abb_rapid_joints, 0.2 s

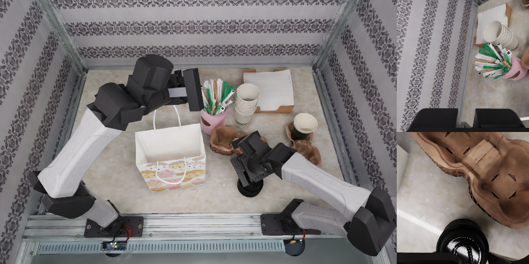R joints 43 63 43 -50 6 16, 146 -181 78, 31 15 -94, 43 -90 0, 73. L joints -48 89 119 -64 -15 54, 308 85 402, 74 -41 -54, -64 -15 -76, 0. Camera -164 2 955, 50 1 -87, -1 -100 -1
T_ROB_R: MoveAbsJ [42.5,63.2,42.8,-50.2,5.6,15.9], vmax, fine, tool0;
T_ROB_R: g_MoveTo 72.7;
T_ROB_L: MoveAbsJ [-47.7,88.7,118.5,-63.8,-15.2,53.7], vmax, fine, tool0;
T_ROB_L: g_MoveTo 0.0;

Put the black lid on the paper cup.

T_ROB_R: MoveAbsJ [42.5,63.7,41.2,-48.6,5.5,15.8], vmax, fine, tool0;
T_ROB_R: g_MoveTo 74.0;
